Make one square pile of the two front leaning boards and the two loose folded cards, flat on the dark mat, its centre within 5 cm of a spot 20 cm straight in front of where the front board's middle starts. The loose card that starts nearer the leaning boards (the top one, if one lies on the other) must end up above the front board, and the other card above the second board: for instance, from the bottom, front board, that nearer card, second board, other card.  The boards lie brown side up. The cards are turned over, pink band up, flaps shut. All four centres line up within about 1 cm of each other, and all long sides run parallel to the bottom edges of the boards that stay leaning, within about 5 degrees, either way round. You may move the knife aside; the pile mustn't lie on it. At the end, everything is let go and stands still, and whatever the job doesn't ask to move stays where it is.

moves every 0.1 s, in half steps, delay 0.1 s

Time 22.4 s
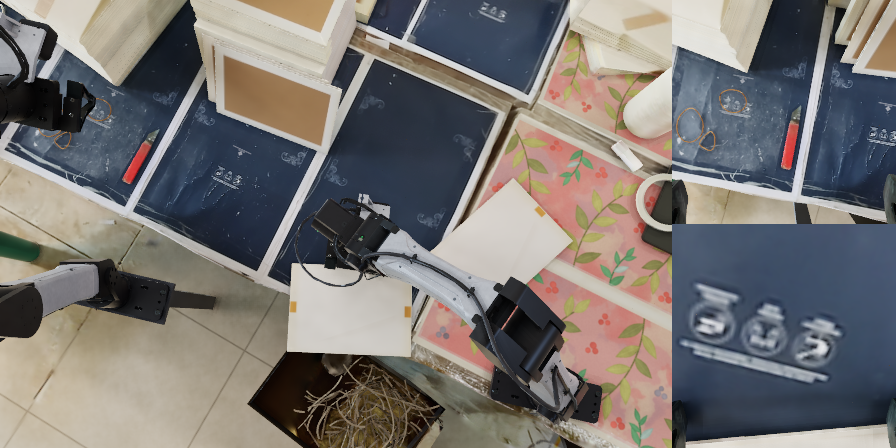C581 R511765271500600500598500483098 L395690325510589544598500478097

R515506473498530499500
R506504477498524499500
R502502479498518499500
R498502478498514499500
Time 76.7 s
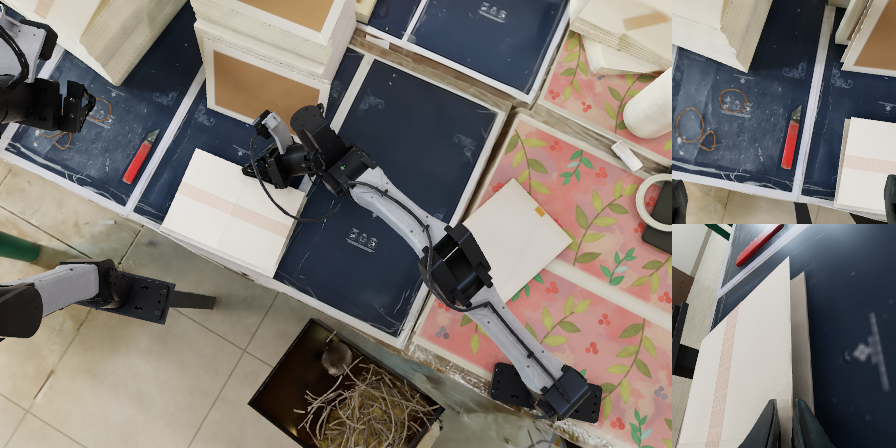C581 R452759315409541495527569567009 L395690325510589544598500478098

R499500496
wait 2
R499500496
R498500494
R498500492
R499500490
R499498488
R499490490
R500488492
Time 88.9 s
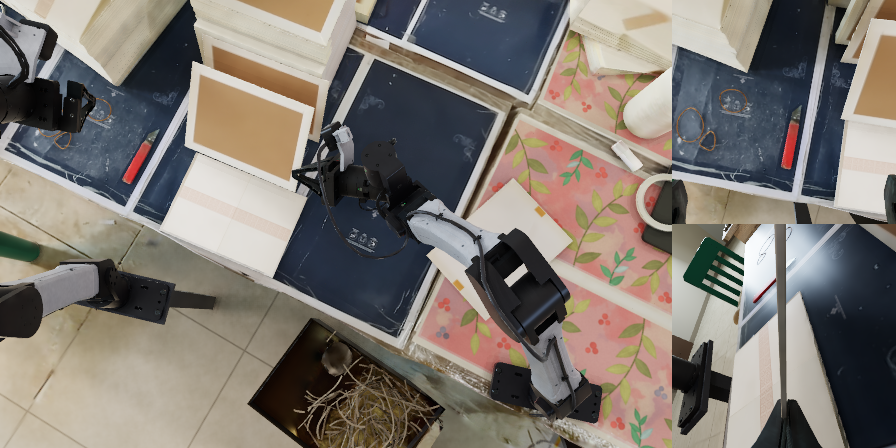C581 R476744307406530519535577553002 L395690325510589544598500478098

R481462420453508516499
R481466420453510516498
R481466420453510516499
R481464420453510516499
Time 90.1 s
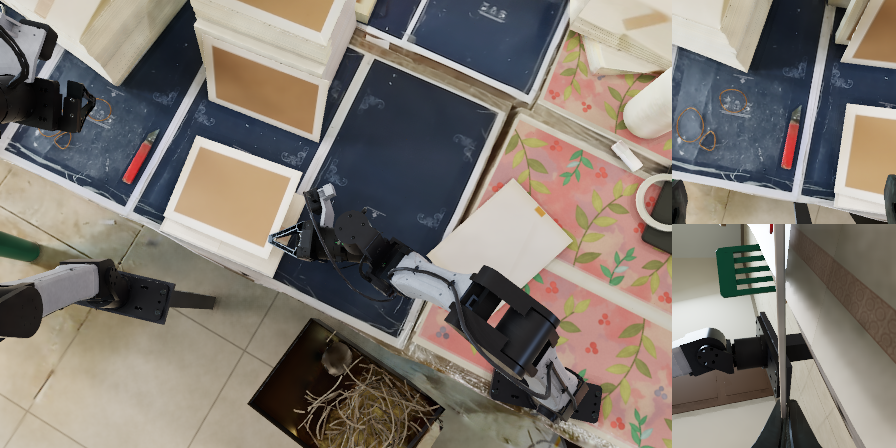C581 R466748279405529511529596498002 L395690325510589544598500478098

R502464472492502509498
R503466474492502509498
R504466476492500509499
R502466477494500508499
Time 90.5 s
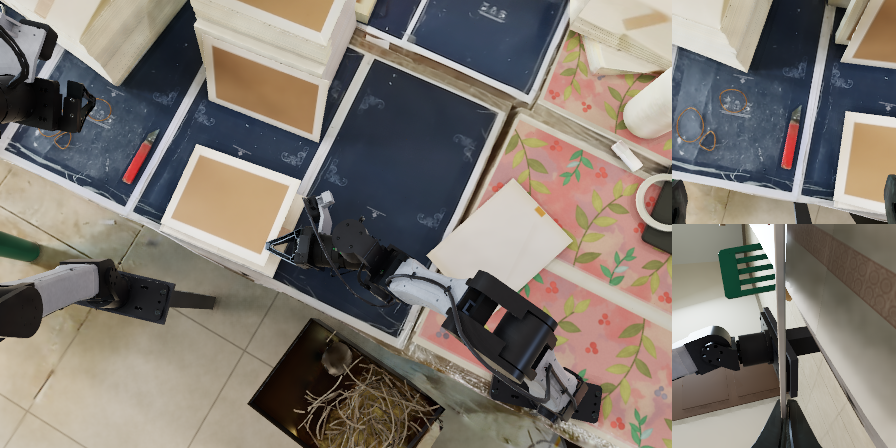C581 R465748276405528511527596491002 L395690325510589544598500478098

R505466482496500507499
R506466486
R507466490
R507468490
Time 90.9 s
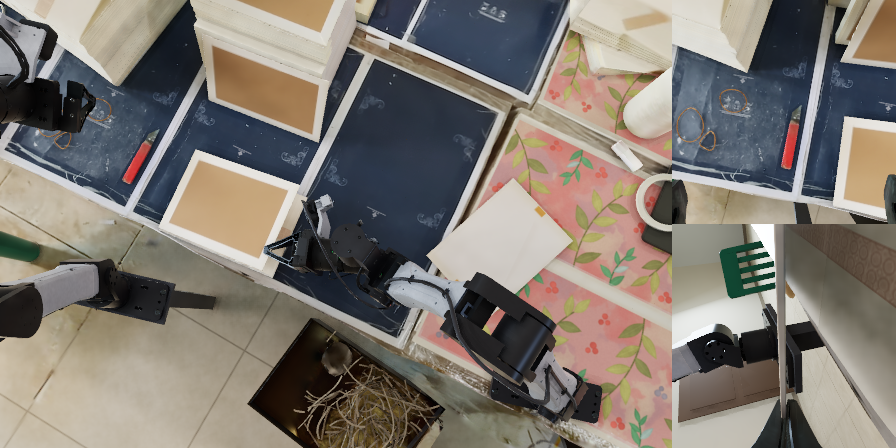C581 R465748275404527510526596489002 L395690325510589544598500478098

R508468491
R505470494
R501474498506500505499
R500482500
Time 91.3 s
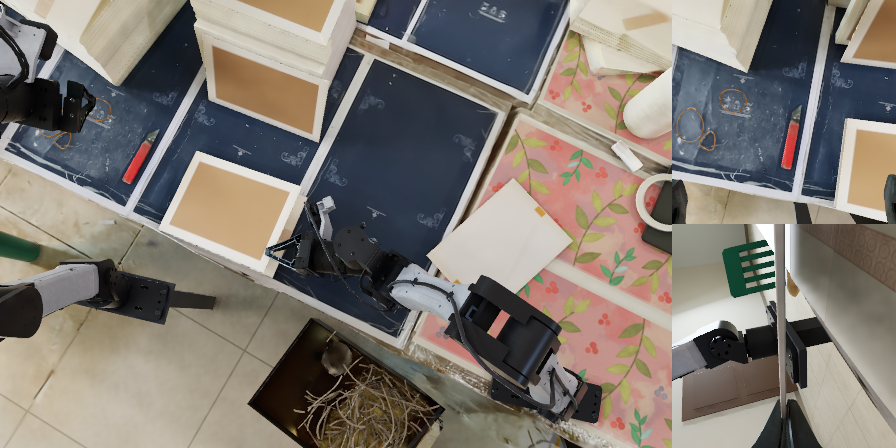C581 R466745273404526510524596489002 L395690325510589544598500478098

R500492500
hold
hold
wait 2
R500506500502500499509
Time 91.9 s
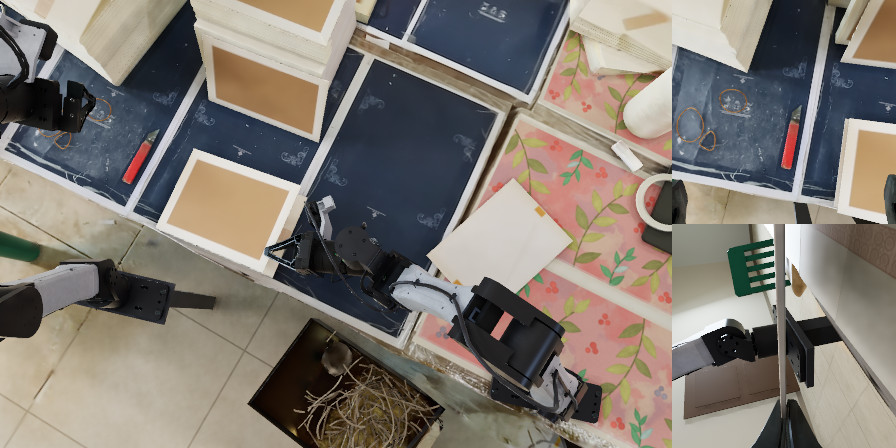C581 R466744273404525511524597490002 L395690325510589544598500478098

R500510500
R502522501499498498500
R502538501
R506554500494498487500
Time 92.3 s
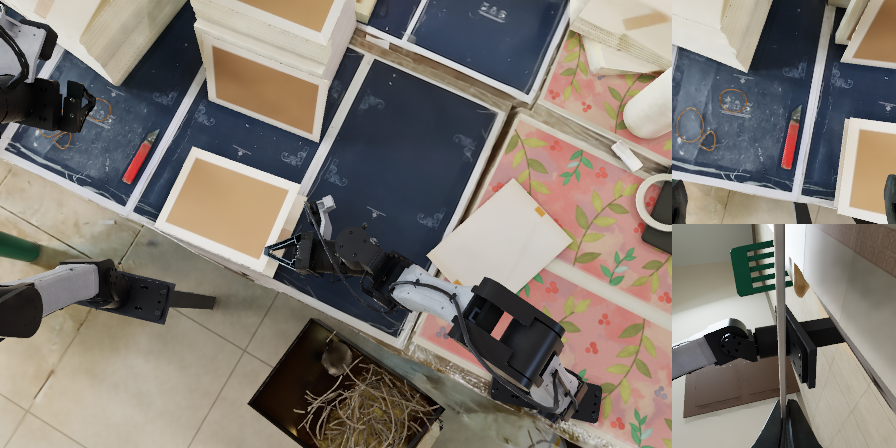C581 R465742274403523511522597492002 L395690325510589544598500478098

R510576499490498478500
R512586499485498471500
R509576502486498473500
R507568504488500474500
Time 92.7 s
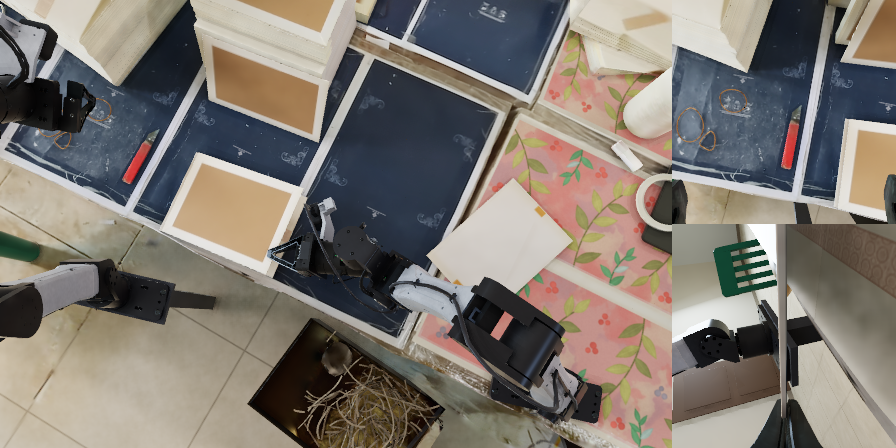C581 R467749273406533509532594488003 L395690325510589544598500478098

R506556505490500480509
R506556505491500482500
R506556505488500481500
R506556505488502481500
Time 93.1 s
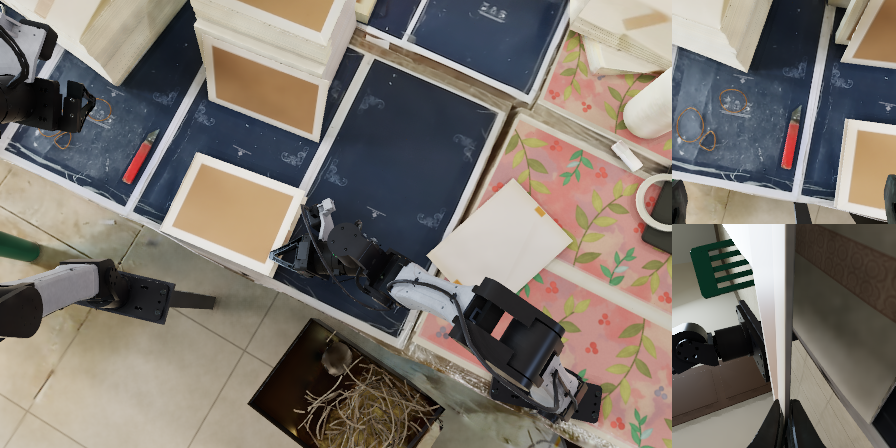C581 R467751272408539508538592486004 L395690325510589544598500478098

R506556505490502480500
R506560505490502480509
R506558505491502482500
R506554505491502484500
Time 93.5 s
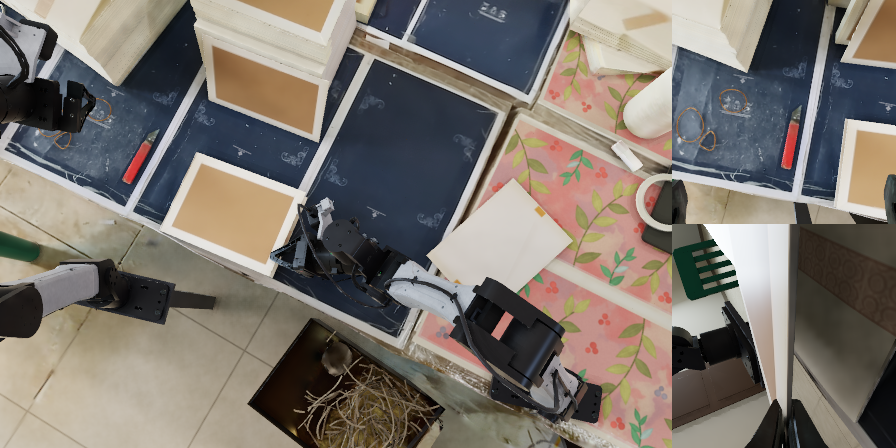C581 R467753272411545506543589484006 L395690325510589544598500478098

R506550505492502488500
R504548505492502488500
R506548505493504490500
R504548505493502490500
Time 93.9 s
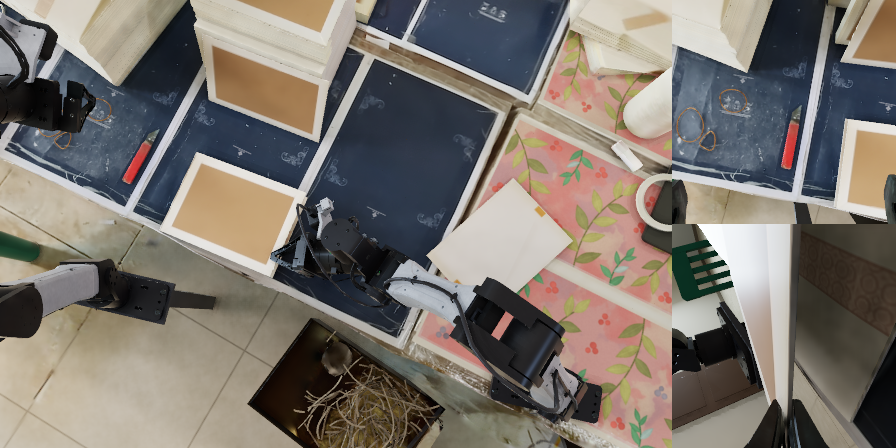C581 R467754272411546506544588484006 L395690325510589544598500478098

R506546505493502490500
R506536505493502492500
R506520505496502495509
R505512503
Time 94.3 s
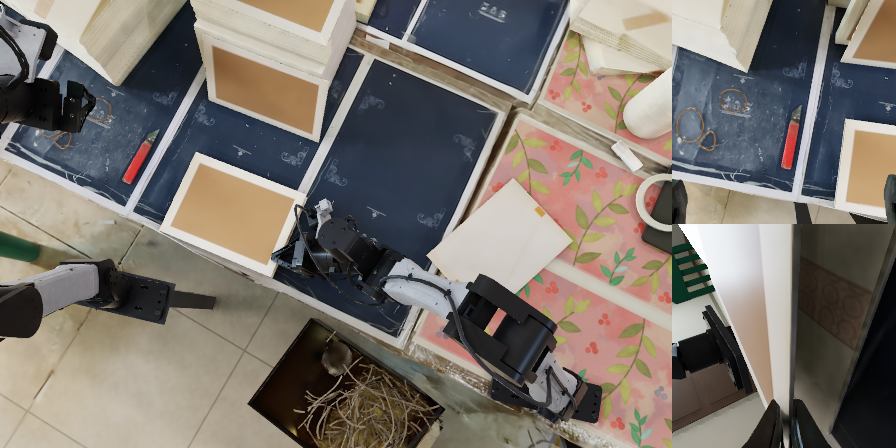C581 R467759272413549505547586482007 L395690325510589544598500478098

R502506501
hold
hold
hold
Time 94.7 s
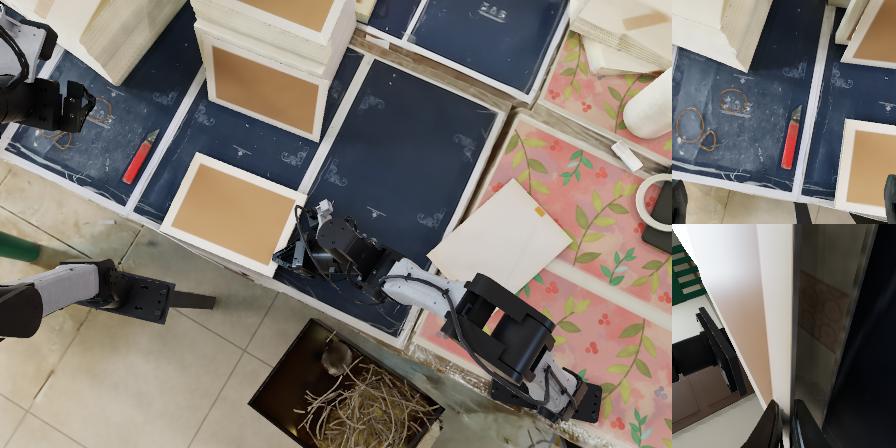C581 R468760272414550505549585481008 L395690325510589544598500478098

R500498500501502502514
R500496500501502502510
R500494500
R499494498
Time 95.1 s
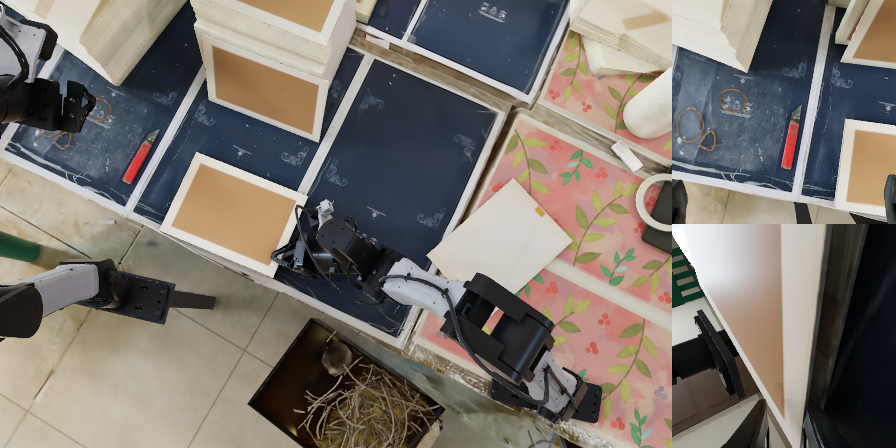C581 R468761273414551506549585481019 L395690325510589544598500478098

R499494498
R499494498
R501496498
R505496496
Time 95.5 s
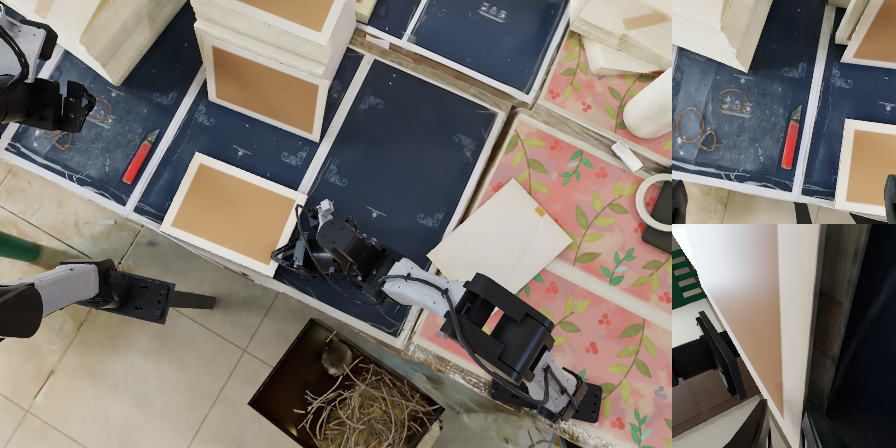C581 R468760273414550506548585480018 L395690325510589544598500478098

R510494497
R520490496
R532488497
R548474494
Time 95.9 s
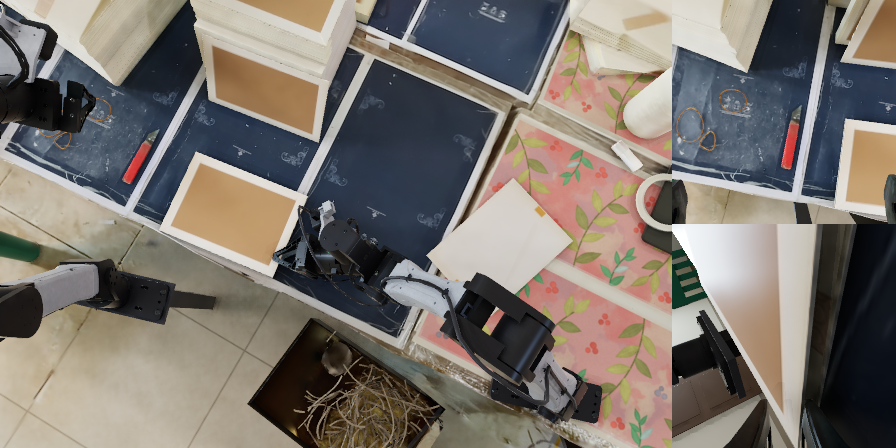C581 R470762272414551506549585480018 L395690325510589544598500478098

R555454495
R558428492
R559408487506494505500
R551418489511492501505
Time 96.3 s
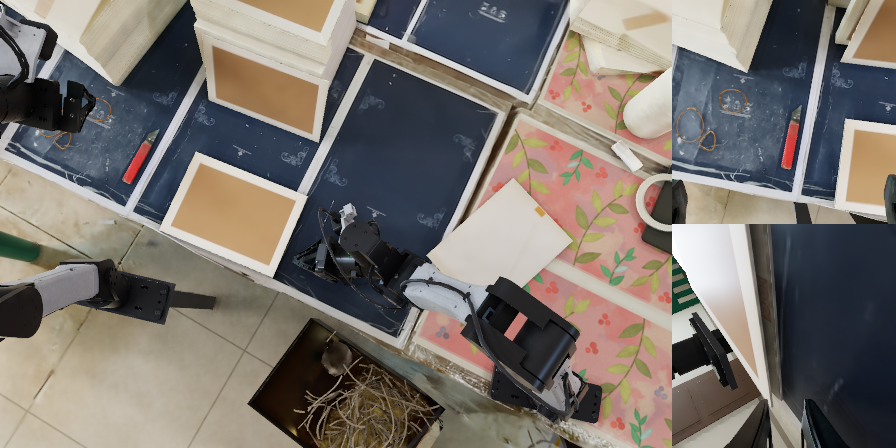C581 R481758271416554507551583476018 L395690325510589544598500478098

R546438493518492497505
R573458493530492481531
R606466492539492468529
R631454500552490462540
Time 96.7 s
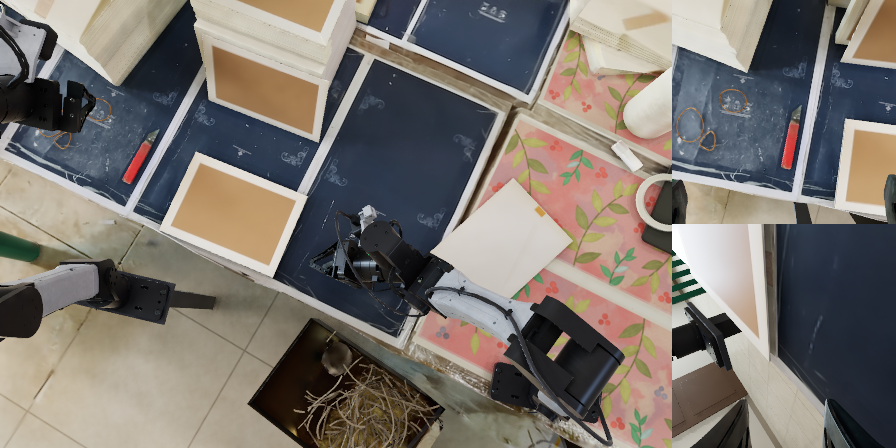C581 R491753267421561506559579480044 L395690325510589544598500478098

R638444510562488461528
R645454510560484456532
R648466509557480452520
R650476509548474451509
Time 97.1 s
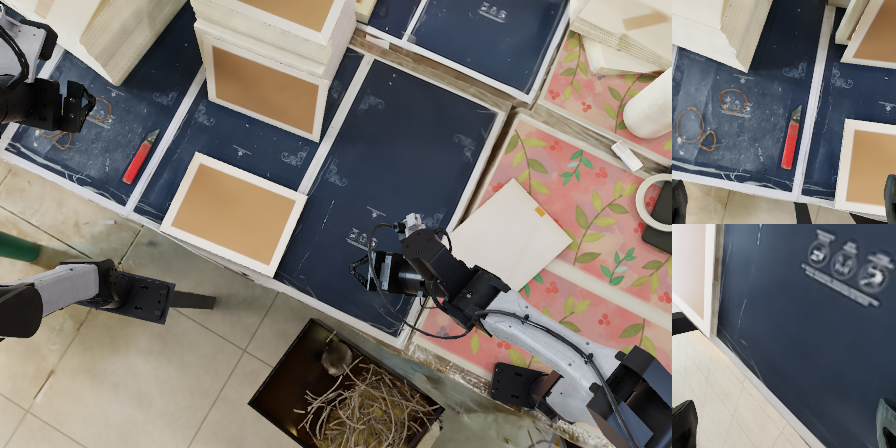C581 R518747265439577518579562500096 L395690325510589544598500478098

R654482508543470448500
R654486506535464448500
R652490502529460448500
R649498499523454450500
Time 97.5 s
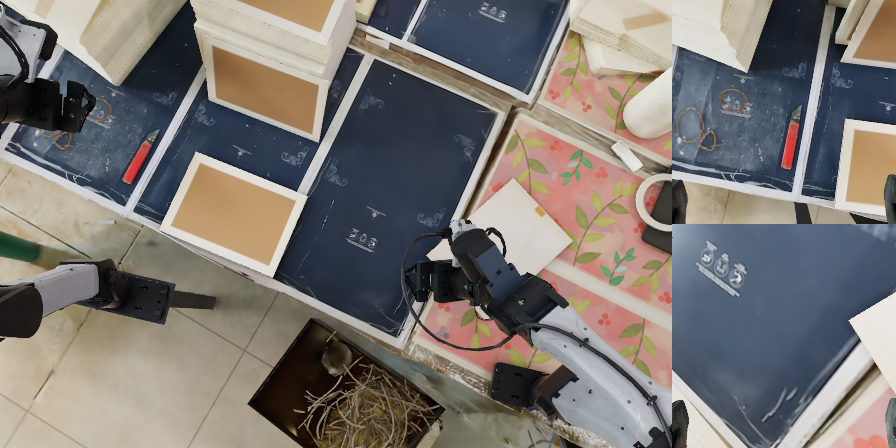C581 R541746264458588521591540514097 L395690325510589544598500478098

R649504497517450451500
R648516495508444454500
R647524491500438456500
R646532487492430457500
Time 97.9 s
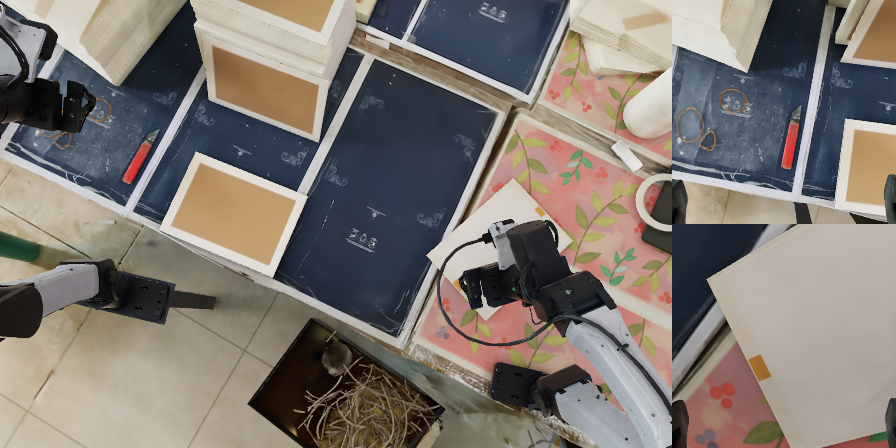C581 R567748264477596517594517529097 L395690325510589544598500478098

R646540485483426457500
R625546487483430463500
R604546491485438471500
R562548492491452482500
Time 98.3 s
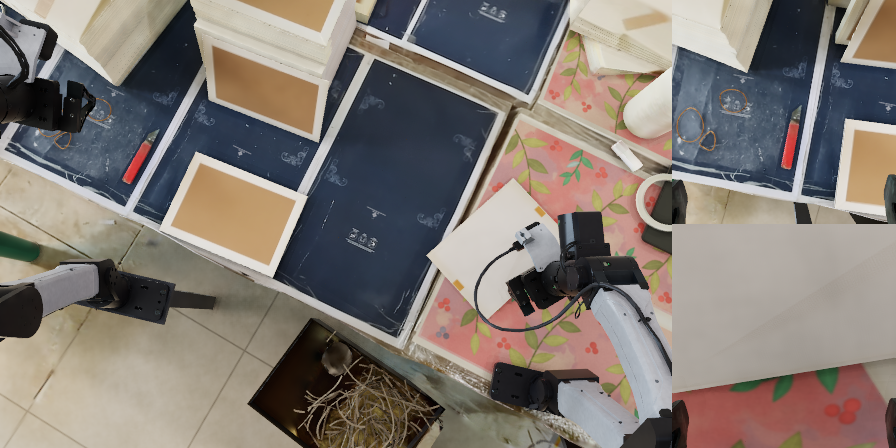C581 R592756262496600502584502554097 L395690325510589544598500478098

R531554493495468489500
R512546490496480495500
R505538490495488497500
R504522493498492499500
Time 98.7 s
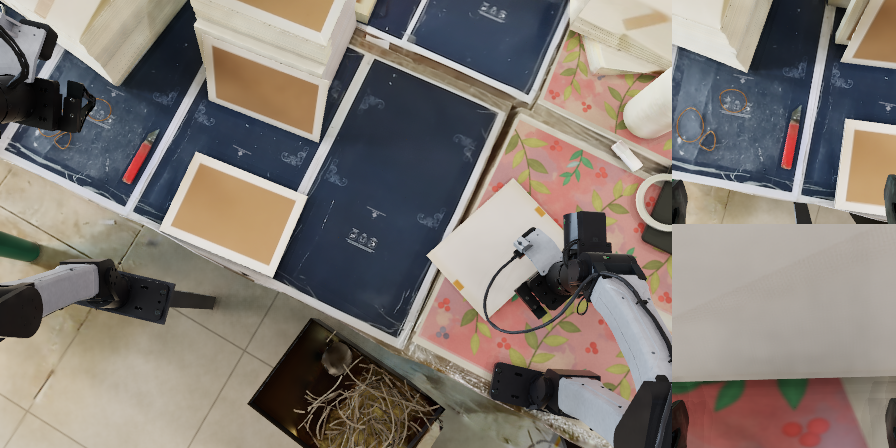C581 R595764262499600501577500564097 L395690325510589544598500478098

R502510493
R502506493
R502506493
R502506491
R502506491
R502506491
R502506491
R497506497
R494504500
R487500512498494501500
R480498525498492501500
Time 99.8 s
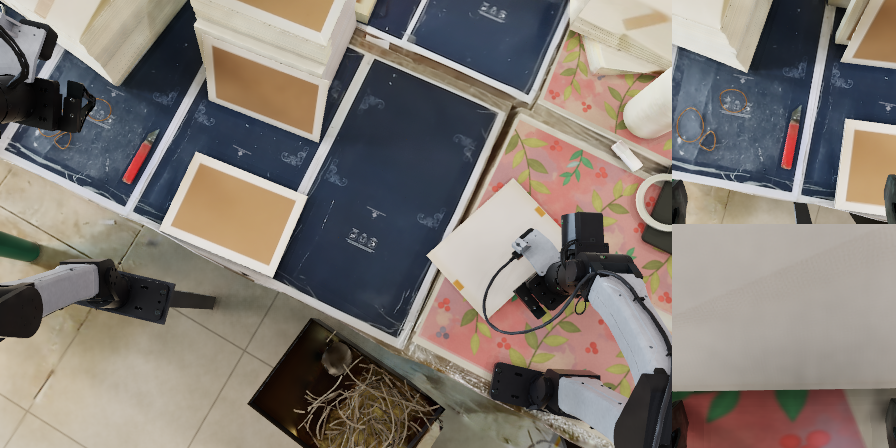C581 R596765262500600501576500565097 L395690325510589544598500478098

R475496549498480501500
R473494564500470500500
R472496575501458502500
R470496575501450502500
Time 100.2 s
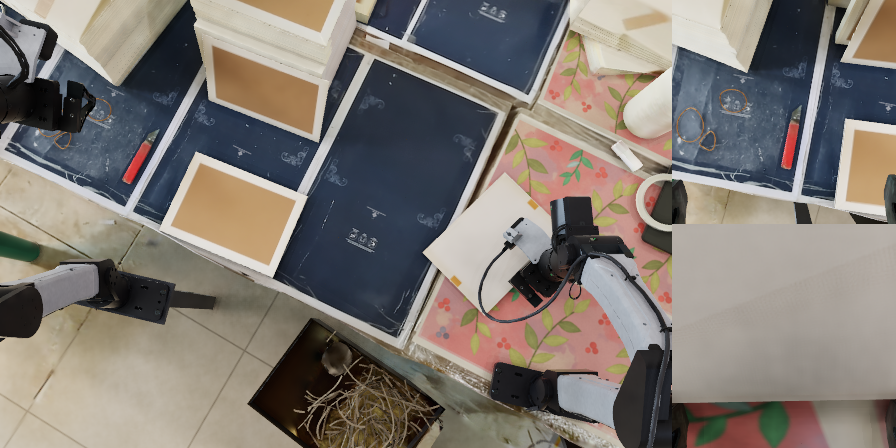C581 R593765270502600499569500573097 L395690325510589544598500478098

R465494573501444504500
R459492566501442504500
R455492561501440504500
R451494560501440504500
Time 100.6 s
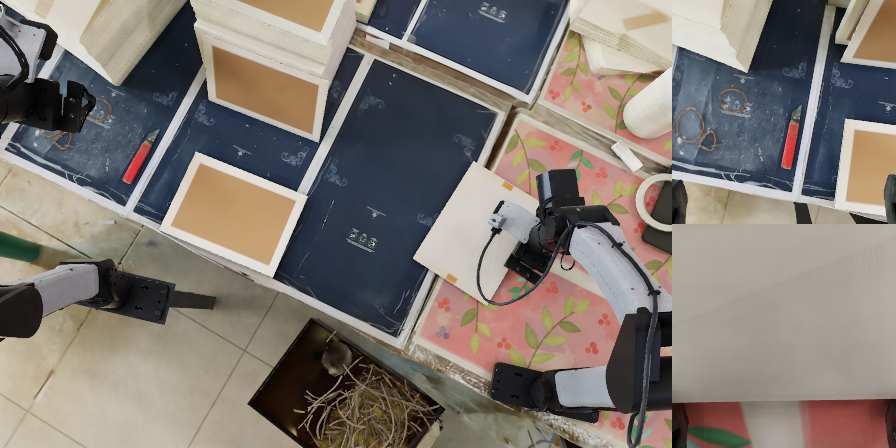C581 R589765281502600499548500588097 L395690325510589544598500478098

R448498557501440504500
R445498553501440504500
R439500549499442504500
R436500545499442504500
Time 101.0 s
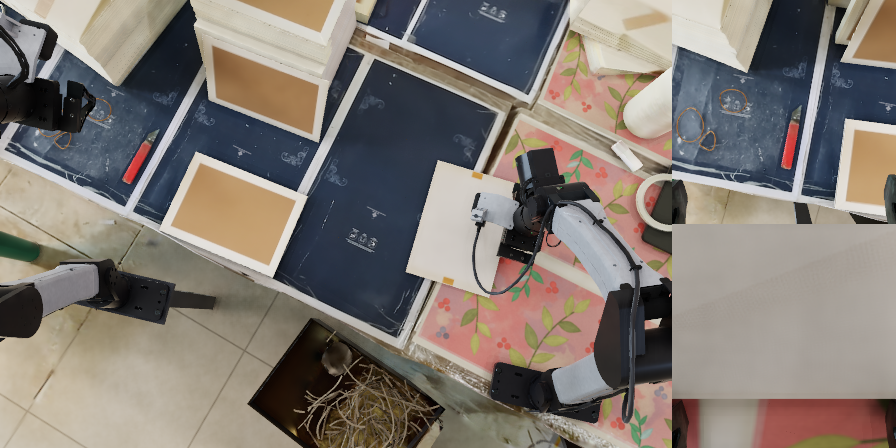C581 R583765288502600500525499597097 L395690325510589544598500478098

R434500540499442504500
R431500536499442504500
R430500531499442504500
R427500527499442504500
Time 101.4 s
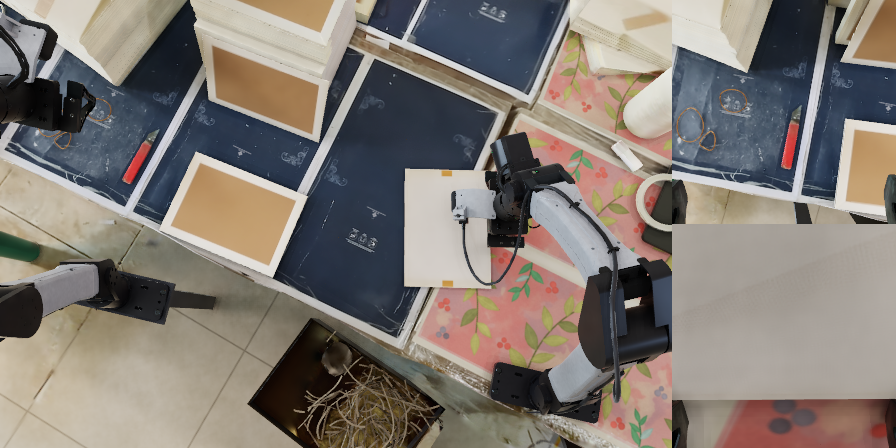C581 R574765295502600501498499600097 L395690325510589544598500478098

R425504522497442503500
R422508518497442503500
R420510513497442503500
R421506506497442503500
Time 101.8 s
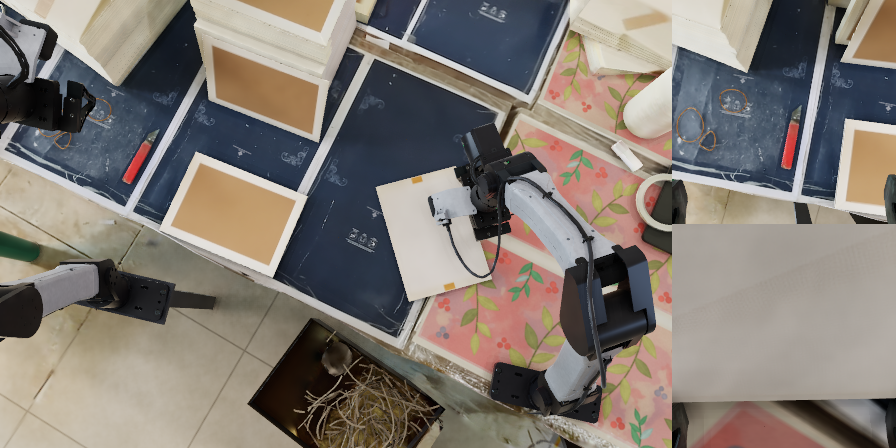C581 R563765299502600501467499594097 L395690325510589544598500478098

R421510500497442503500
R420514496495444504500
R421512492495444504500
R419512486495444504500
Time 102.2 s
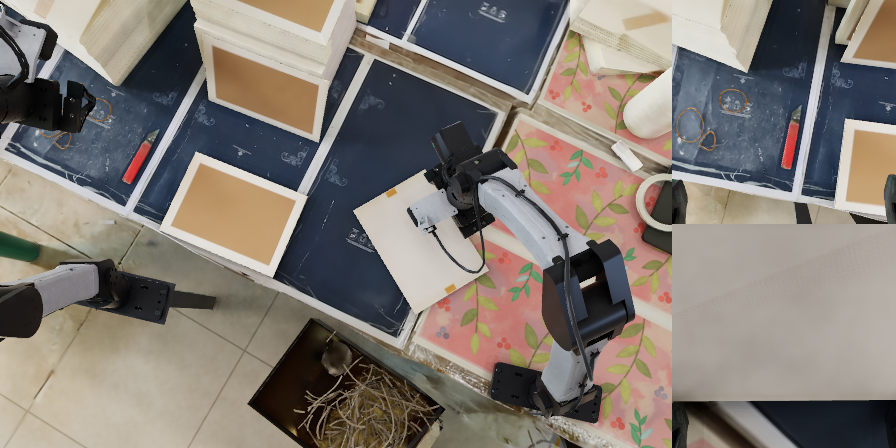C581 R552765300503600503443499582097 L395690325510589544598500478098

R421510477493444504500
R421506471493446504500
R425506457493456504500
R428504446493466504500
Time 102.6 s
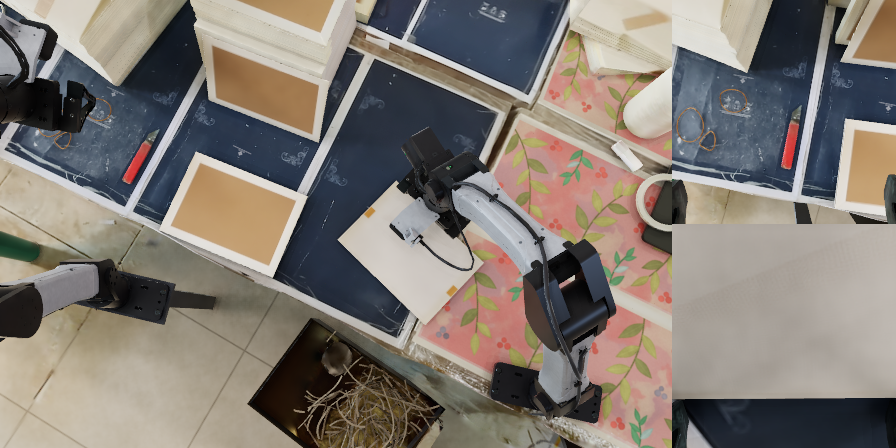C581 R543765298503600503426500567097 L395690325510589544598500478098

R435508433493478504500
R445508424493488504500
R451506416492494502500
R447506409491498505500
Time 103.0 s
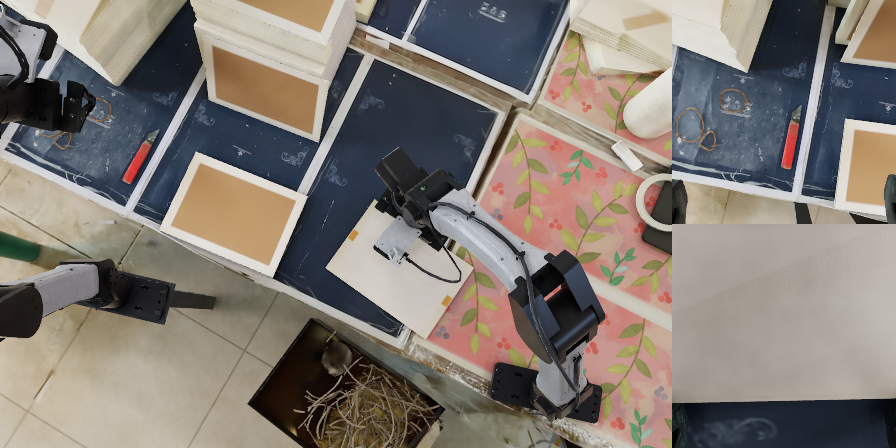C581 R534765291502600504418499557097 L395690325510589544598500478098

R446508405489502505500
R448508405489504505500
R451506410489506505500
R456510419489506505500
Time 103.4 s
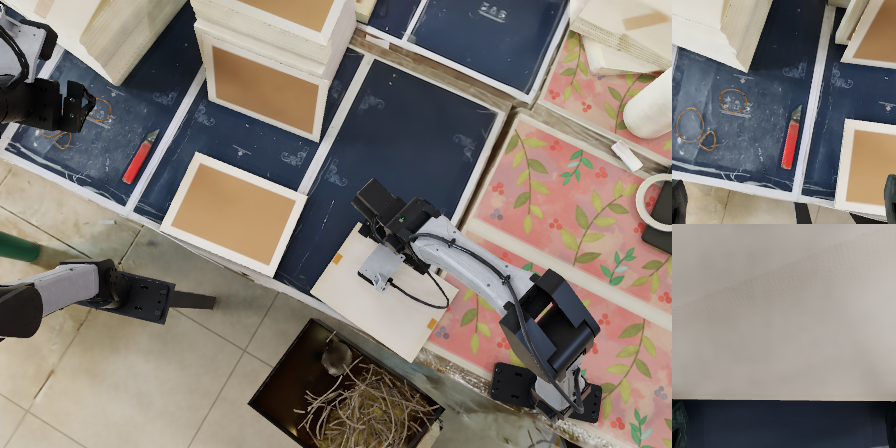C581 R525765278503600505417499555097 L395690325510589544598500478098

R463508429489506505500
R476504445489506505500
R479498448487504504500
R481496449487504504500
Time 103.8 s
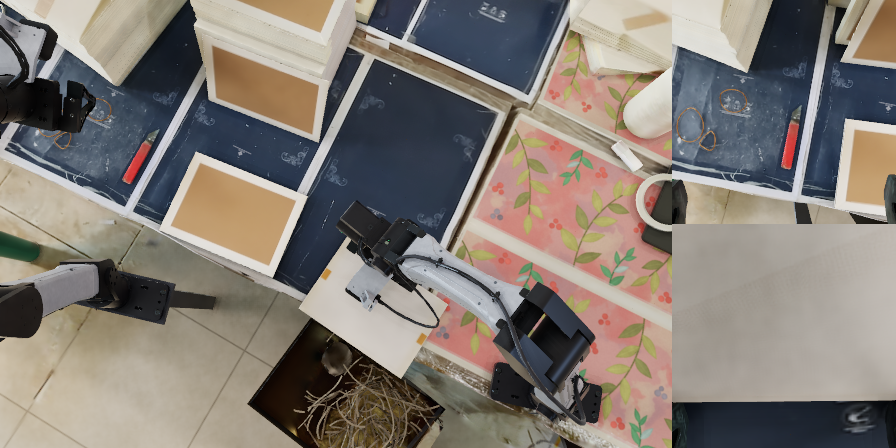C581 R521765273502600506418499557097 L395690325510589544598500478098

R480496452488502503500
R481496457490502503500
R485496463492502502500
R488500466492502502500
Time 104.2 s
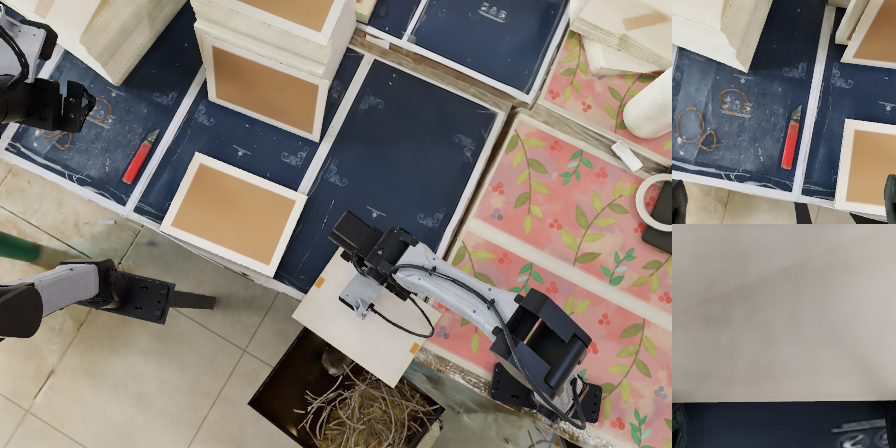C581 R518765269501600504418499557097 L395690325510589544598500478098

R488500466492500502500
R490500465492500502500
R492500467492500502500
R494500473492500502500
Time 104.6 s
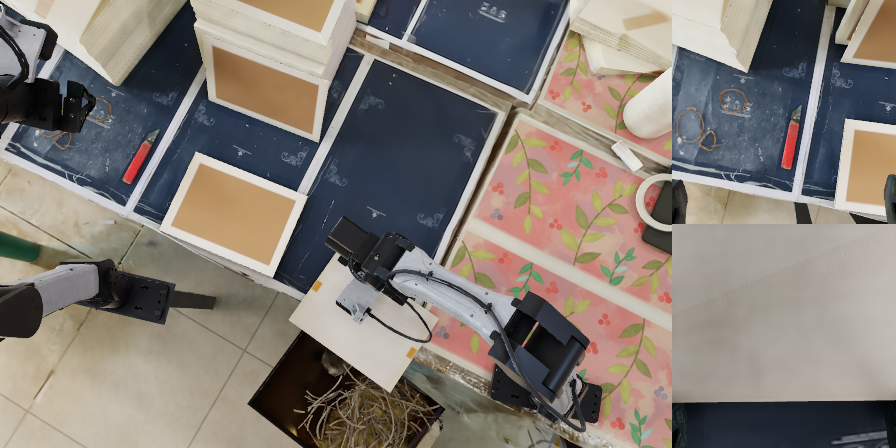C581 R517765266501600504418499557097 L395690325510589544598500478098

R497504476492500502500
R497504476492500502500
R500500500500500500500
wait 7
R502492501
R504484507
R507464508504502501500
R505444509509504502500
R484430480531514506495
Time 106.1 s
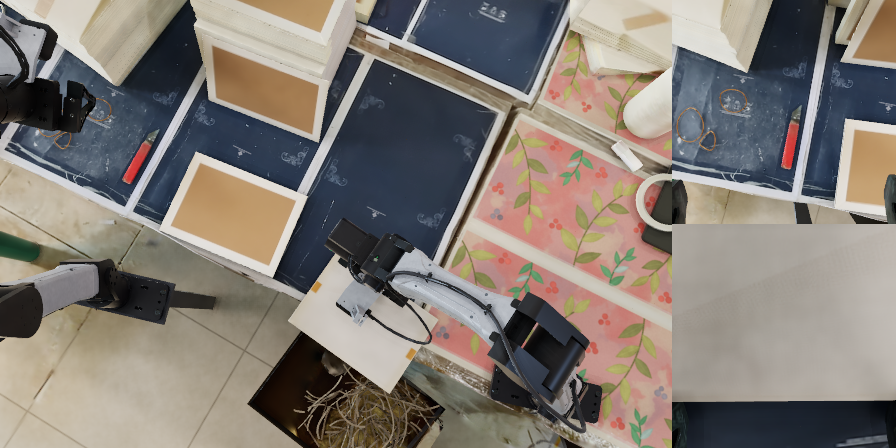C581 R519764266503600502418501558097 L395690325510589544598500478098

R459416451551524512495
R446422414566534519495
R446438401569544524495
R459458414567554537495
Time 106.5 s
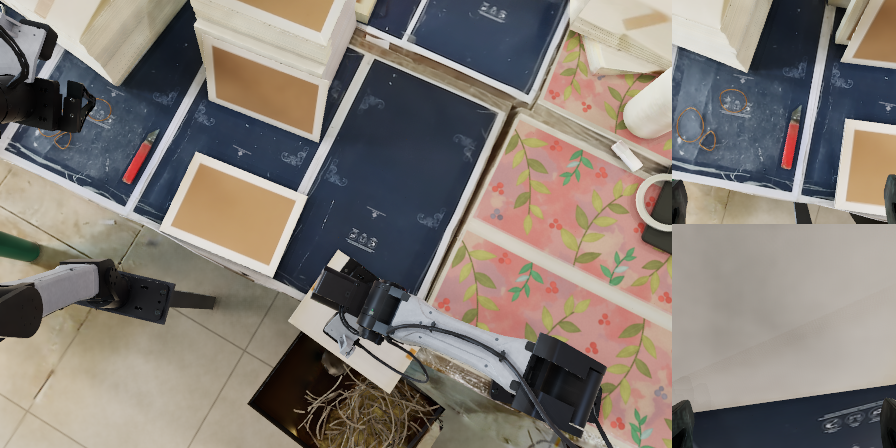C581 R509755251498596529423480560089 L395690325510589544598500478098

R462466428565556552495
R465470437559554566495
R464470442554550578495
R464470442551546583495
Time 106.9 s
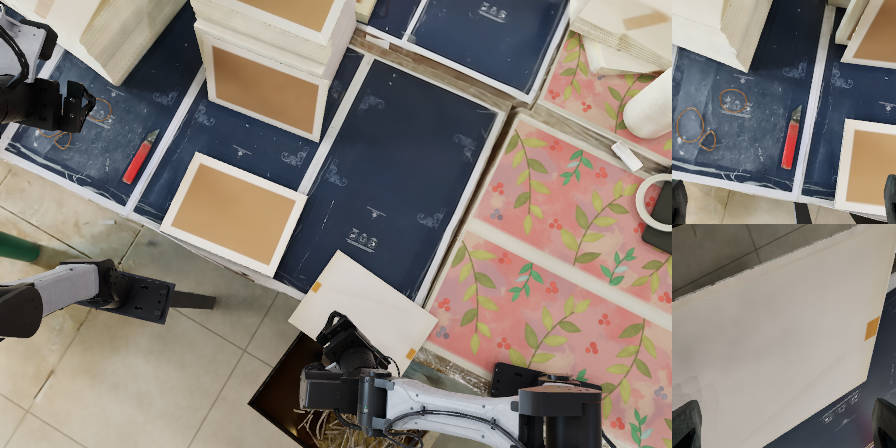C581 R501756235480579557446442561082 L395690325510589544598500478098

R466470441551544583495
R470482446548542580495
R478500452547540576495
R483510470541534571495
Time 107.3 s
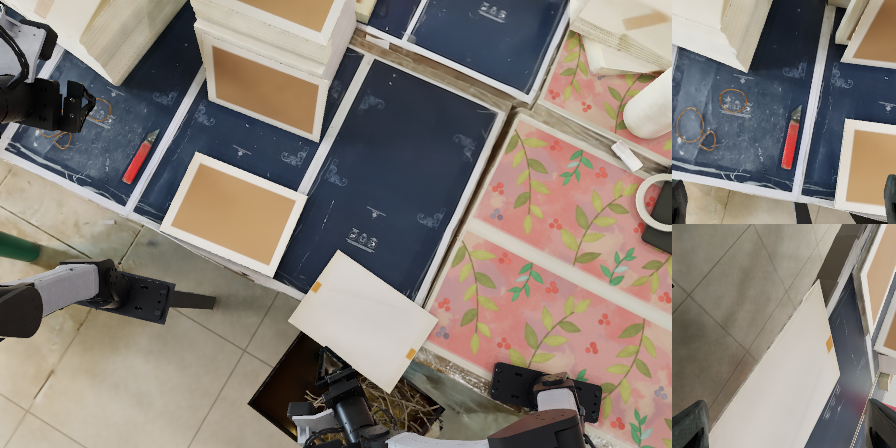C581 R494757223465553577482416550074 L395690325510589544598500478098

R477512479535526571495
R479512493527518563495
R490516503523514550495
R511512518518510528495
